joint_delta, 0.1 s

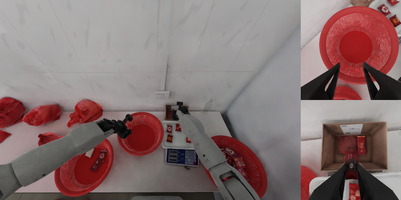R joints -18 -10 22 73 -50 -50 -39, 675 -157 125, 48 -5 -88, -11 -99 0, 26. L joints 30 60 -63 -103 52 41 4, 517 218 190, 35 -35 -87, -71 -71 0, 61. Torso joints -113. Base. Camera 159 61 912, 66 0 -75, 0 -100 0

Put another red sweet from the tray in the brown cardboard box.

R449487533439480512526496 L500500500500500500500501 B500500500
